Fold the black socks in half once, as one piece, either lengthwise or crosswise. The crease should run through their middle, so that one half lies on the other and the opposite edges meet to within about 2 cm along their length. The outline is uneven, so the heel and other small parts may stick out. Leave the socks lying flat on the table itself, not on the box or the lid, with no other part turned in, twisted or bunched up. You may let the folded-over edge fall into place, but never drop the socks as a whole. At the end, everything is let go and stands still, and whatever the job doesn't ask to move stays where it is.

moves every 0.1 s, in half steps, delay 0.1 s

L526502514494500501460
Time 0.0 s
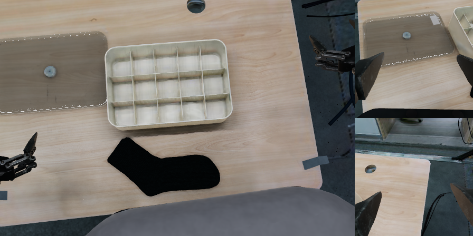C578 R575708340471556577593496538089e627666196 L417715289514561578599499483089e435669146

L550502530487502504460
L574494540487504504460e359454522
L577496537487504504475e282394536
L587516516479506505487e267382576
L562516504486506502494e349420569
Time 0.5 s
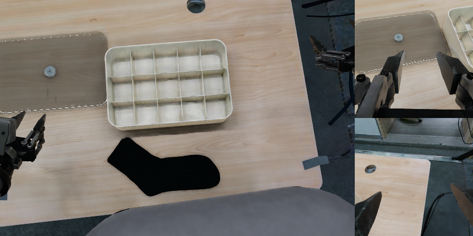C578 R575708340471556577593496538089e627666196 L428715297511569572599500485040e412662153

L561514500486508502500e392456580
L564516502483504503500
L579508511485506506500
L555502509491504503500e431486602
L552502506493504503500e456506594
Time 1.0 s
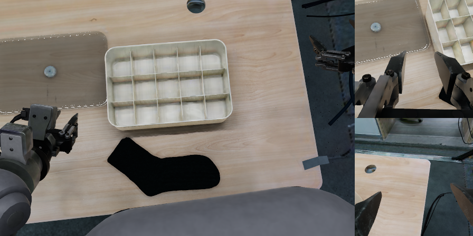C578 R575708340471556577593496538089e627666196 L443719298511578561598500482037e383654178

L563512500487502504500
L581512501486506502500
L554502507494506501500e485522593
L548506502493504503500e498532585
L556516493487502504500
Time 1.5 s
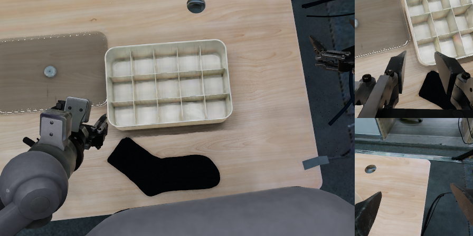C578 R575708340471556577593496538089e627666196 L457722298510584553598500481037e377661203

L578516494485504504500
L546508501491502503500e519536582
L545510499491504503500
L552518490487502504500
L573522486486502502500
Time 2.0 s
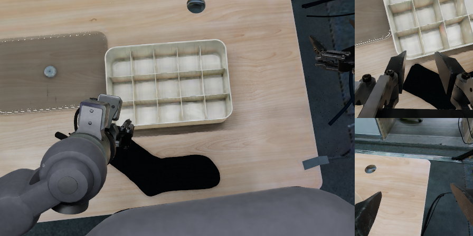C578 R575708340471556577593496538089e627666196 L472726295508591541598500479037e384671228

L542514493491502503500e487438642
L529514497492504509500e495412655
L549522484487502506500
L559522487489504508500
L531516495493504507500e538444603
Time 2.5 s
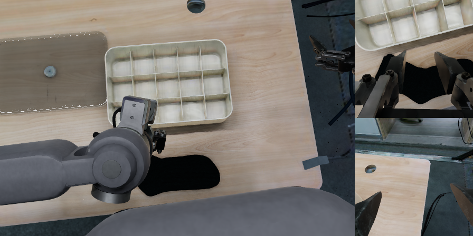C578 R575708340471556577593496538089e627666196 L486730290508595531598499479037e389664258

L529516495493504507500
L546524481487500504500
L561526475485502504500e576484581
L532518489491500505500e551470561
L532518491493502505500
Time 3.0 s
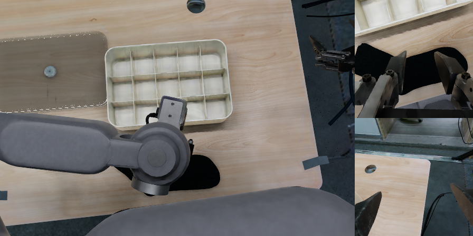C578 R575708340471556577593496538089e627666196 L498735285505598521597500477037e405657281

L544526479487502504500
L558532469485500504500e576502547
L533522483491498505500e554476543
L529522486493502505500
L538530478487502504500
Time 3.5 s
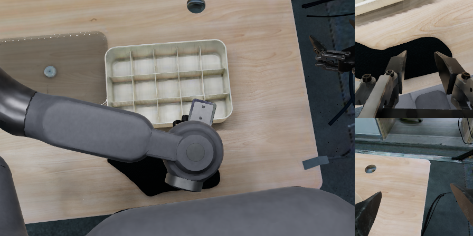C578 R575708340471556577593496538089e627666196 L508740279502599512597501476037e418655290

L550534466485500504500e566498529
L534524479489500502500e554478531
L520520489493502503500
L516522488493500503500
L519522481493500503500e535498512
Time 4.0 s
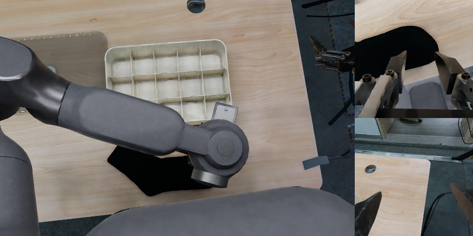C578 R575708340471556577593496538089e627666196 L516746273500600502597500474037e429654295

L515518482493500503500e531494511
L511514492
L509512495498500502500
L508510491
L507508493496500501500
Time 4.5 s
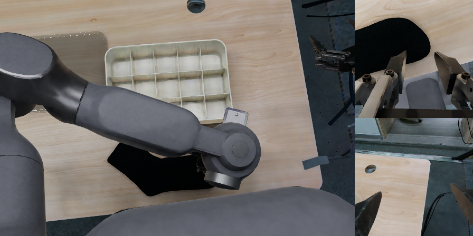C578 R575708340471556577593496538089e627666196 L520750269499600498597501474037e435655296

L508508491
L507508493
L507508493496500499500
L505506497
hold
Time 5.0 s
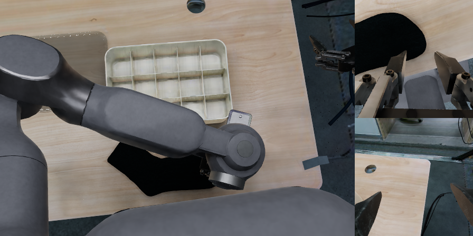C578 R575708340471556577593496538089e627666196 L521752267498600495596500474037e437657296

hold
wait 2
L505518497
L507532495
L503536492500502502500
L501522496
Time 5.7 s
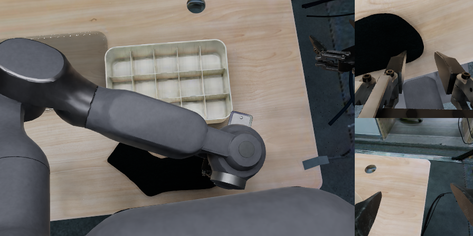C578 R575708340471556577593496538089e627666196 L523756266499600495596500473037e438659295

L498518500
L498518502
L496520499
L498516500
L498514500
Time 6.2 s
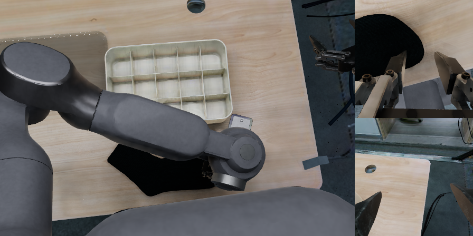C578 R575708340471556577593496538089e627666196 L523760266498600495596500473037e439661294

L498510500e497514491
L498510500e497516491
L498512500
L498510502
L498506502502500500464
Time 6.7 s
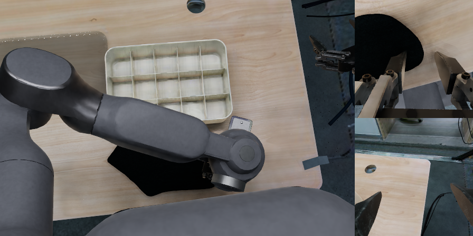C578 R575708340471556577593496538089e627666196 L523762266498600494596500473037e439663293

L498506502502500500464
L496504499500500502473
L494504499500500502490
L496502501500500502490
L496502501500500500490
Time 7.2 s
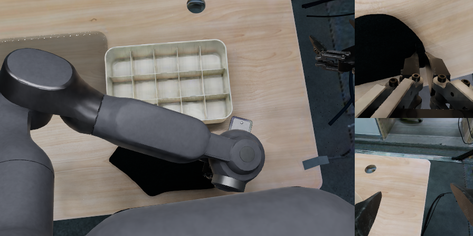C578 R575708340471556577593496538089e627666196 L523763266498600495596500473011e439663293

L496502501
hold
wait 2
L491470503
L485438504500504500490
L476422508501506496490
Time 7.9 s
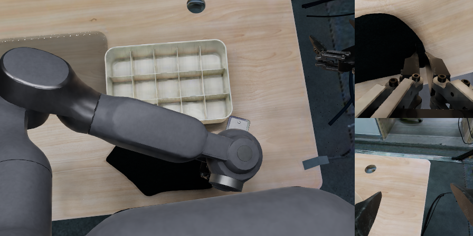C578 R575708340471556577593496538089e627666196 L520758266497600494596501472011e434660293

L468424509499508492490
L450416510498508486490
L446402509497508481490
L432404505496504475490
L425414502495504469490
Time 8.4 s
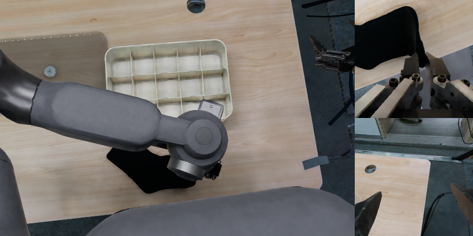C578 R575708340471556577593496538089e627666196 L508740268507599492594491467010e416649290

L425438500494502473490
L435454504496500475490
L439466504496500477490
L436480510496500477490
L437490516496500477490
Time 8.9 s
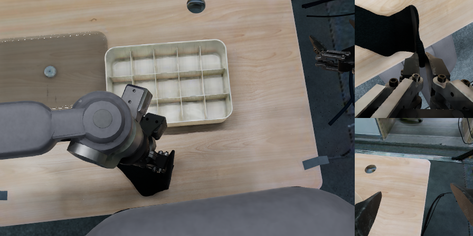C578 R575708340471556577593496538089e627666196 L489728269531594485588466466010e381633263

L439498516495498481490e450446411
L442514521497498481490e476404462
L437528526497500481490
L428538529495500483490
L437546528495498483490e499474494
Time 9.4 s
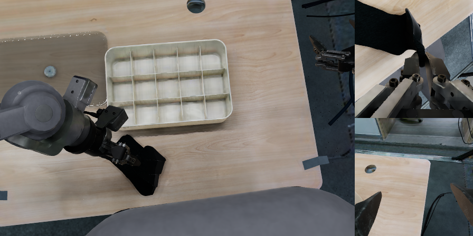C578 R575708340471556577593496538089e627666196 L477731272547586481579449467010e372621249

L447550526496498485490
L458546522496498487491
L473532516497498491491
L480528513497498493491e512490528
L489524508499500492491e516484539
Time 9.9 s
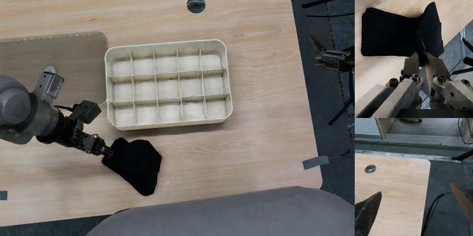C578 R575708340471556577593496538089e627666196 L467741276558578479572438469010e372620249

L482526509501500496491
L489520506499500496491
L495514507e515490533
L495512505e519484535
L493510505500500498491
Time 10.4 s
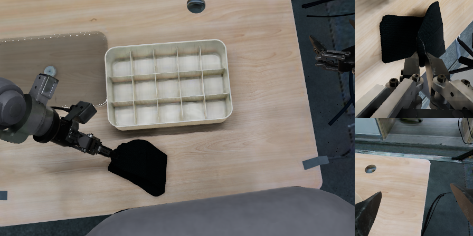C578 R575708340471556577593496538089e627666196 L464746277560576478570436469010e375618256

L497508506
L497510506501500496491e516494527
L499508504e519488533
L495506503
L499500506
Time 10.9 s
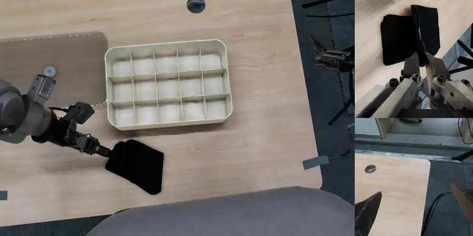C578 R575708340471556577593496538089e627666196 L462748277562575478569434470010e378616261

L503496505
L503496505
L505496505
L505496505
L503496505
L504496503
hold
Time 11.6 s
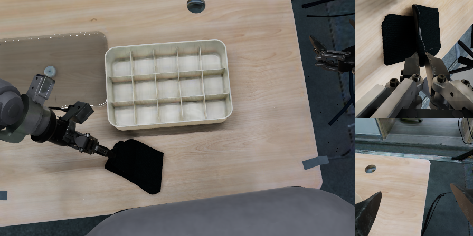C578 R575708340471556577593496538089e627666196 L463748278562575478569434470010e378616262

hold
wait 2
L500500500500500500527
L500500500500500500527
L500500500500500500523
L500500500500500500508
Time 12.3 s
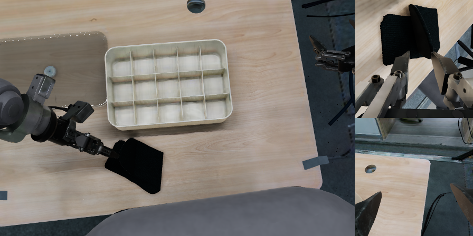C578 R575708340471556577593496538089e627666196 L463748278562575478569434470031e378615262

hold
hold
hold
hold
L478478509
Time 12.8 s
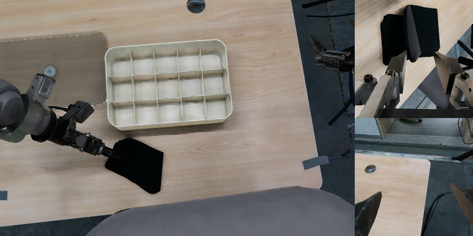C578 R575708340471556577593496538089e627666196 L463748278562575478569434470035e378615261

L457456515
L433440526
L419434527e493438466
L444460523e502456488
L474490510
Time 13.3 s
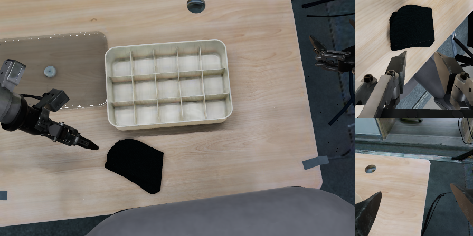C578 R575708340471556577593496538089e627666196 L451735282563574478568433469035e376607254

L497502495
L498502498
hold
L498502498
hold
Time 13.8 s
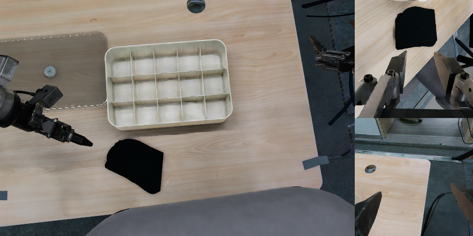C578 R575708340471556577593496538089e627666196 L449735283562575478569434469035e376605254

hold
hold
hold
hold
hold
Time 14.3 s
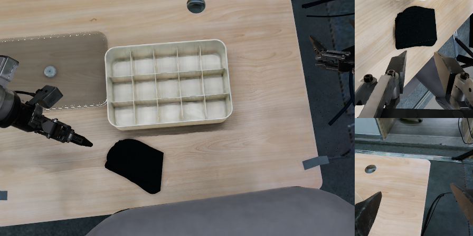C578 R575708340471556577593496538089e627666196 L449735283562575478569434469035e376605254

hold
hold
hold
hold
hold
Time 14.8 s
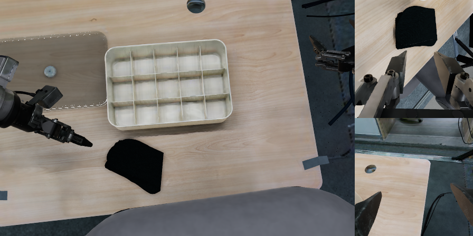C578 R575708340471556577593496538089e627666196 L449735283562575478569434469035e376605254

done
